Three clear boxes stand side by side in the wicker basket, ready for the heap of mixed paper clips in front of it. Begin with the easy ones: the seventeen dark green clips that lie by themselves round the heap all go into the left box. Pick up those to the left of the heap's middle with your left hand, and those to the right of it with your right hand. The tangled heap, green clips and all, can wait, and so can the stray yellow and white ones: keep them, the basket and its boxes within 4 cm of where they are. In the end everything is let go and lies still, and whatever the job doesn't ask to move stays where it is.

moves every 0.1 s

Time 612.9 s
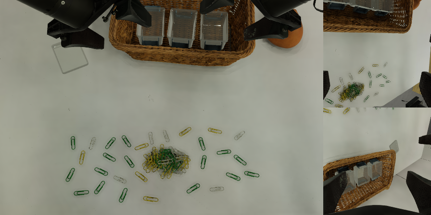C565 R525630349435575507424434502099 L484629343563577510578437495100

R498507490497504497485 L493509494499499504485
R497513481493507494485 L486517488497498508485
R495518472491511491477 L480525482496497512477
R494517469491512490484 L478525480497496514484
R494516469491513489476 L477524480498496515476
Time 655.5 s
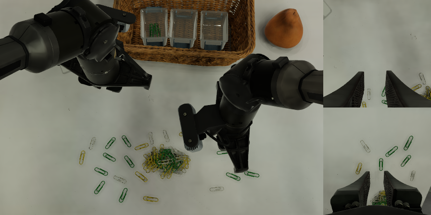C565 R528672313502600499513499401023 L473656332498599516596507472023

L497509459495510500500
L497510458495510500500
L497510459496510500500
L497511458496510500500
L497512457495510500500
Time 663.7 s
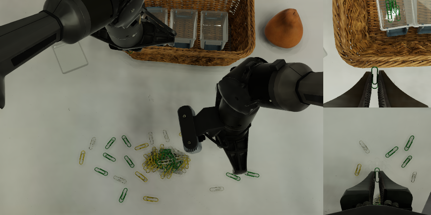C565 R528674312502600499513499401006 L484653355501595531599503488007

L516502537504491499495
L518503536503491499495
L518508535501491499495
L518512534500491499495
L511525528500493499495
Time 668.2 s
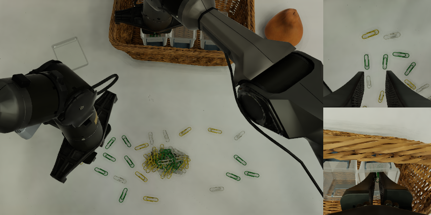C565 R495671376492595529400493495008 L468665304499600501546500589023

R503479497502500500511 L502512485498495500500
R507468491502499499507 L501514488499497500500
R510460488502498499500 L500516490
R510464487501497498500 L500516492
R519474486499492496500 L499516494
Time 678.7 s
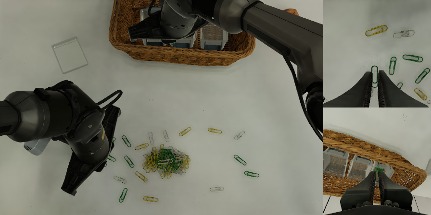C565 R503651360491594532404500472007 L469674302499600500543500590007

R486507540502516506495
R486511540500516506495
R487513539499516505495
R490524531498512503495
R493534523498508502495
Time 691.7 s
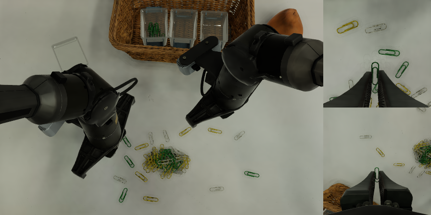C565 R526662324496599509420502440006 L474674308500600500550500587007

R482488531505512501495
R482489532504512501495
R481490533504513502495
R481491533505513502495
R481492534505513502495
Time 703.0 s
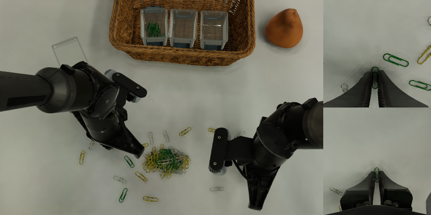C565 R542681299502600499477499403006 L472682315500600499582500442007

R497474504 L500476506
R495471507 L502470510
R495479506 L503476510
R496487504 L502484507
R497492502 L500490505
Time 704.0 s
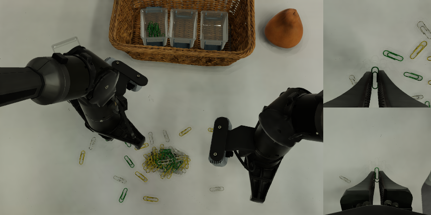C565 R541673301502600499478500403006 L473674316500600499582500442007

L500498501
hold
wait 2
L504493511503496500495
L507485521506493500495
L510478530508490500495
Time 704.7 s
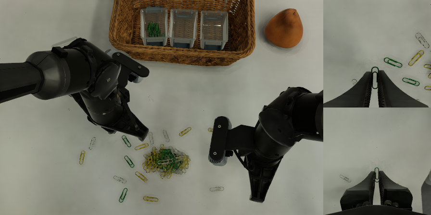C565 R541673301502600499478500403006 L475671321501600503584501446007

L509476533509488500495
L509476535509487500495
L509477535509487500495
L509479536509488500495
L509483536509488500495
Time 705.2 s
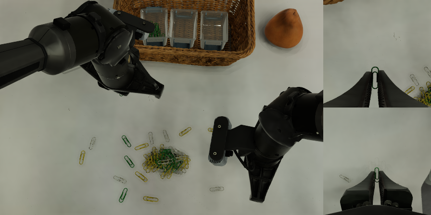C565 R541673301502600499478500403006 L480660336502598517592505461007

L509487536508487500495
L510489537508487500495
L510491539508487500495
L510493540509488499495
L511495540509488499495
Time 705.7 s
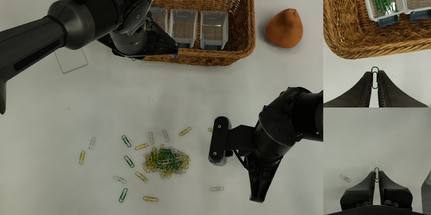C565 R541673301502600499478500403007 L486653351501596530597506478007

L511497541509488498495
L511500542508487498495
L511502543508487497495
L510507542506488497495
L509511542503488497495
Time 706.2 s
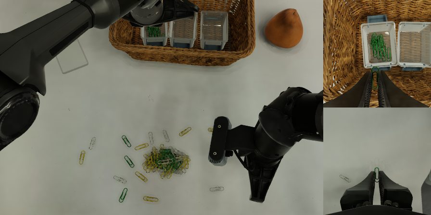C565 R541673301502600499478500403007 L492652369501592540600502495007

L505523535501491498495
L502534529499493499495
R498494511501505500495 L500541521499495500495
R497487522503509501495 L499543518499497500495
R496482532504514501495 L499537514
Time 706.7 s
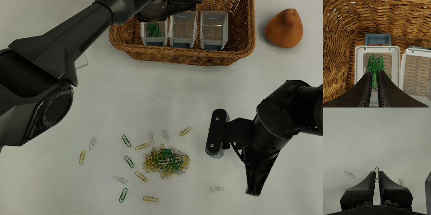C565 R539671305501600501473501404007 L493664379498592540600501502007

R497481537505517502495 L500529513
R499481539505517502495 L501517509
R500482539505517501495 L502508506
R500483539504517501495 L503492498501500499514
R500485538504517501495 L503481493501500499511
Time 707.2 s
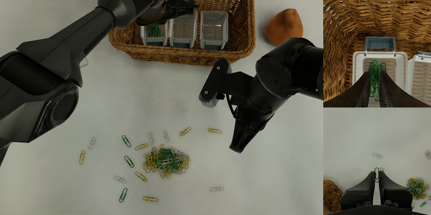C565 R536661321497600509452507413007 L492668381498592540600501503013

R500486539504517501495 L502470487501500499507
R500487539503517502495 L502464483
R500488540503517502495 L497470475498501501500
R499489540503517502495 L492478470496503502500
R498491540503517503495 L484490466495504502500
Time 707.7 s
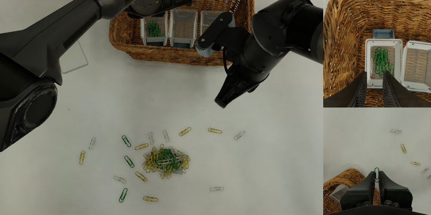C565 R534655336496599516433509426007 L489654373498592538600501502017

R497492541504517503495 L479498464494505502500
R496493541504517503495 L478503465495506502507
R494494541504517503495 L479504467495506501507
R491495540503517504495 L479504468496506501500
R489497540503517504495 L480504467496506500500
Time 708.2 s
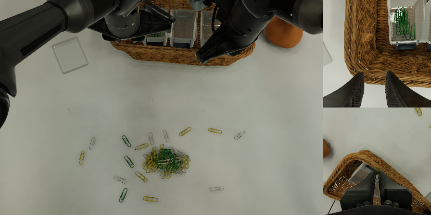C565 R530651351494597522419508441007 L481654359497595530600504495023

R484499537503517505495 L483505465496506500500
R481500535504517505495 L485506463496506500500
R476502531504517505495 L489507462496506501500
R471502528503516505495 L493507461495506501500
R467504524503516505495 L498508459495506500500
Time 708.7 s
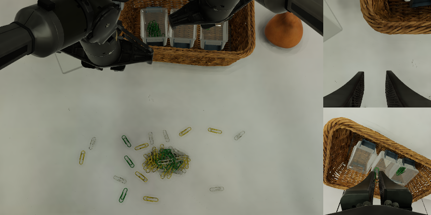C565 R519650366491595530407503464007 L473655342498597523599505487023

R466505522503516506495 L502508457495506500500
R465507519502516505495 L505509457495506500500
R464508517501516505495 L507509457495506500500
R465511516499515505495 L508510457495506500500
R466513515499515505495 L509510457495506500500
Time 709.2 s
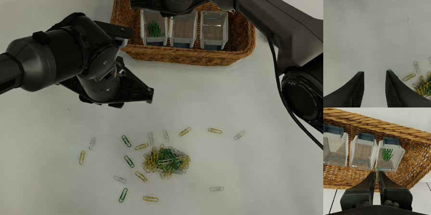C565 R502652373490593534401495484007 L474657325498599515598505479023

R475523516498512503495 L509511457495506500500
R484532516499510502495 L508511457495506499500
R494538516499506500495 L507511459495505499500
R498540516499504499495 L507511461495505499500
R501533515 L507511464496504500500
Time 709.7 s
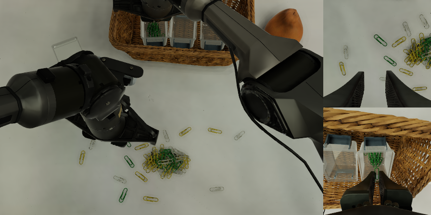C565 R495664378490594533401492494007 L477660308499600507595503470023

R503527514 L506511466496504500500
R505515510 L505511470497503499500
R506506506 L504511472497503499500
R507491499501501499514 L504510475497502499500
R508479494501501499511 L503510477497502500500
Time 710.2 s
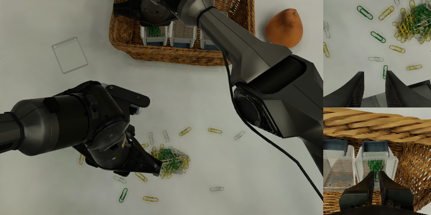C565 R495669379491594532400493494009 L478663298499600503594501466023

R509468492501501500507 L503510479
R507460491 L502511481498502500500
R513463487 L502512483
R520471482502501498500 L502513485
R528483481502501497500 L501514488
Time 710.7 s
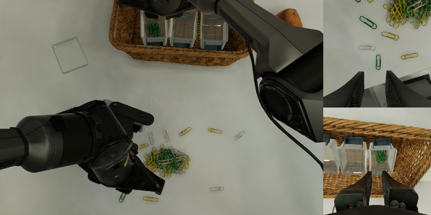C565 R500654372492594532400493495016 L479666291500600501593500463023

R533490482502502497500 L500515490
R536494483502502498500 L499516493
R538496484503502498500 L499517494
R540496486503502498500 L498517495
R541496486503502498500 L498517495
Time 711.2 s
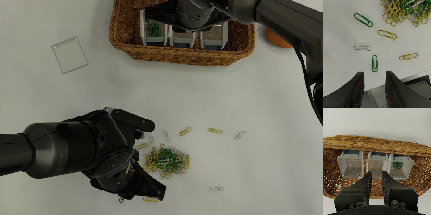C565 R513651362496595532400497496016 L480670290501600501593499463023

R540496485503501498500 L498513496
R540496484503501498500 L497510496
R540496484503501498500 L497508496
R540496484503501498500 L497508496
R540497484503501498500 L497508496
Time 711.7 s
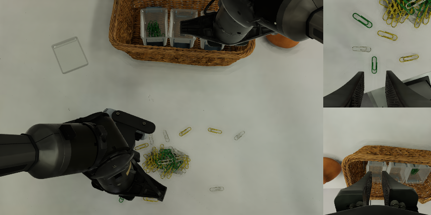C565 R527650355498594533400499497016 L480671290501600501593499464023

R539497484502501498500 L497508496
R527498490 L497506496
R524498492 L498503498
R522499492
R523499492
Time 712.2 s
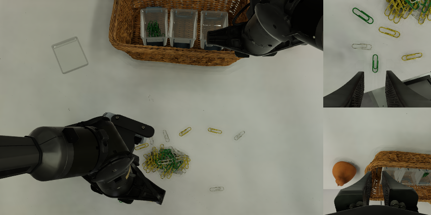C565 R538648348499594534400500498016 L479673289500600500593500464023

R519500494
R516500495
R513500496
R512500496
R511500496501501500500
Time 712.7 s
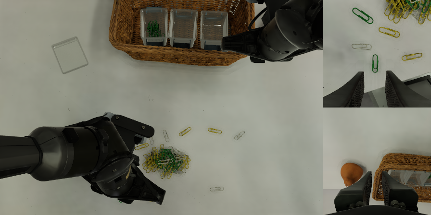C565 R545648345500594535400501498016 L479673289500600500593500464023

R510501496
R510501497
R510501497
R508500499
R505501500
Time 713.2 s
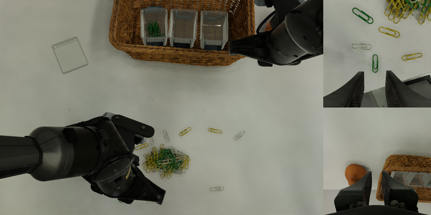C565 R547647344500594535400501499016 L479673289500600500593500464023

R503501501
R502501501
R502501501
R502501501
R502501501
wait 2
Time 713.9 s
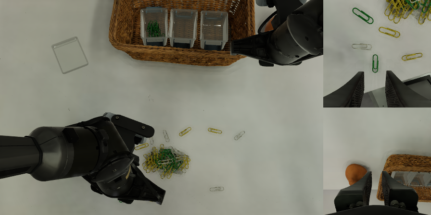C565 R548648344500594535400500499016 L479673289500600500593500464023

hold
hold
L500510500
L500519500499501500500
L501523500
L501522501
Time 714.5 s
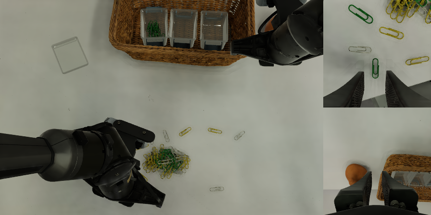C565 R548648344500594535400500499016 L479677288499600499593501463023

L502516502
L501511502
L501507502
L500505502
L500502501500500499477
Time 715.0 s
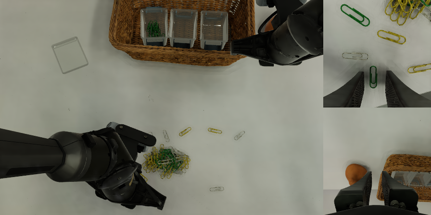C565 R548648344500594535400500499016 L480682288500600499593500463017

L500500501500500499477
L499500501500500500491
L499499501500500500495
L499491502500499500495
L499483503500499500495
L500476506
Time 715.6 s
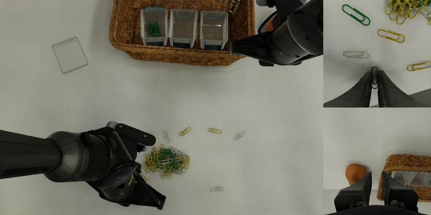C565 R548648344500594535400500499016 L479680288499600499593500463006

L501472509
L503478509
L503486507
L503492504
L503493504
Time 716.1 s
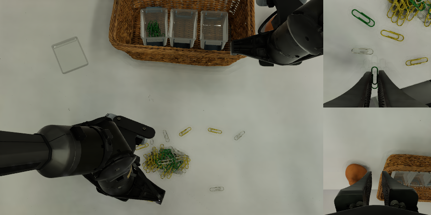C565 R548648344500594535400500499016 L479676289499600499593501463007

L503493504
L503493504
L503495504
L502497502
L501498501
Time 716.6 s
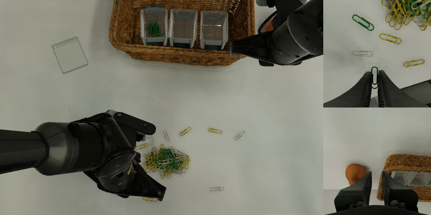C565 R548648344500594535400500499016 L480674291500600500593500463007

hold
hold
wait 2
L502495511502499500495
L504490522504497500495
L505486533506495500495
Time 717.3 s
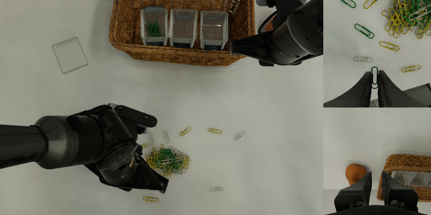C565 R548648344500594535400500499016 L481672295501600502594500465007

L504484538506495500495
L503484539507494501495
L503486539507494501495
L502488538506494502495
L502490539506494502495
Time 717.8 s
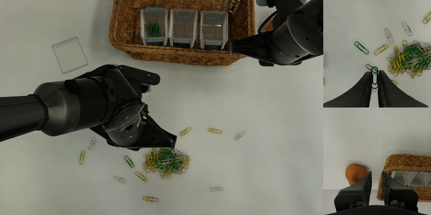C565 R548648344500594535400500499016 L484664311502599512596501473007

L502490539506494502495
L502491539506494502495
L502492540506494502495
L503493540506494501495
L503493540506494501495
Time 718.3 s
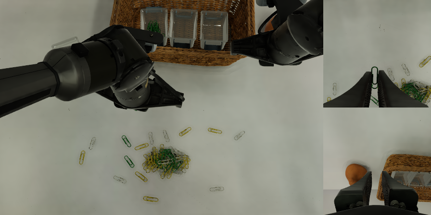C565 R548648344500594535400500499016 L486659326502598520598502480007

L503494540506494501495
L503495541506494501495
L503496541506494501495
L503497541506494501495
L504498541506494500495
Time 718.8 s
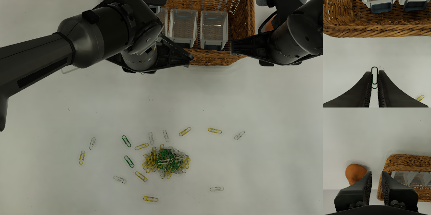C565 R548648344500594535400500499016 L489654345501595530599502489007

L504499542507494500495
L504499542507494500495
L504500542506494500495
L504501542504494500495
L503505542502494500495
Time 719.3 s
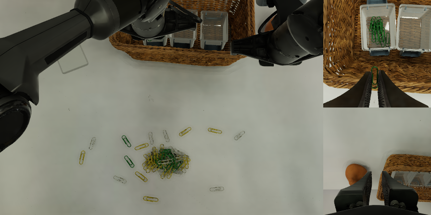C565 R548648344500594535400500499016 L492652362500593538600501498007

L503508541501494500495
L502520534500496500495
L501530527499497500495
L500538519
L500540516
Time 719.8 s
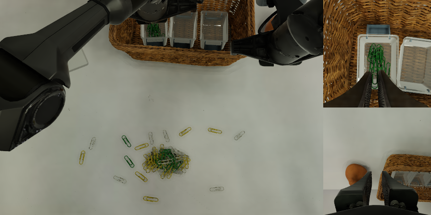C565 R548648344500594535400500499016 L493661375498593538600501504007

L500535513
L502528512
L503516508
L503507505
L503492499501501499514
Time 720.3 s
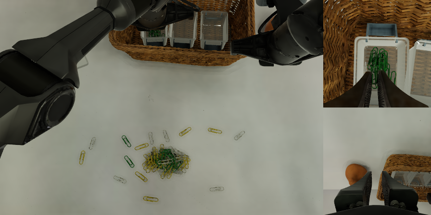C565 R548648344500594535400500499016 L492668377497593536600501504008

L504481494501501499511
L503470489501501499507
L501464485
L501470475498498499500
L500478468495495498500
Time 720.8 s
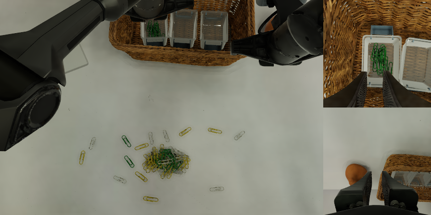C565 R548648344500594535400500499016 L491657374499593538600500504017

L497491461493492497500
L495500458492490496500
L494506457492489496507
L495507458492489496507
L497507459493489495500
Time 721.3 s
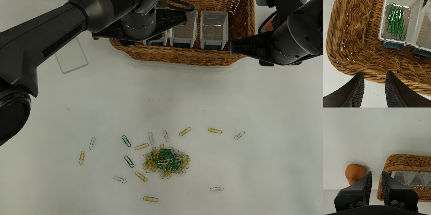C565 R548648344500594535400500499016 L487655356497597525598498519023

L497508460494489495500
L497509460494489495500
L496510460493489496500
L496512460493488496500
L496513460493488497500
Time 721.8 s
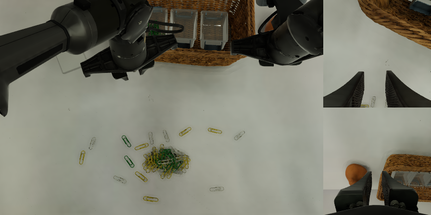C565 R548648344500594535400500499016 L484658339498599515594497535023

L496514461493488497500
L496514461493489497500
L495515461493489498500
L495516462494489498500
L498512473496492498500
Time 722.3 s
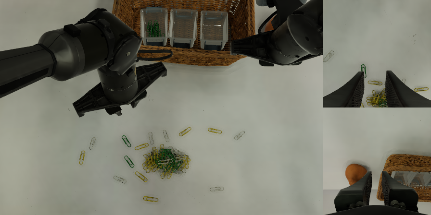C565 R548648344500594535400500499016 L480663324499600504587499549023

L499513478496493499500
L499514481497494499500
L499515481497494499500
L499513484497495499500
L501513489499497499500
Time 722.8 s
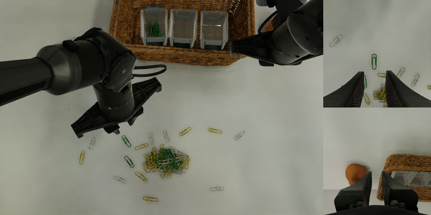C565 R548648344500594535400500499016 L479667317499600499583501555023

L501512493
L501513495
L501513496
L501514495
L500516494
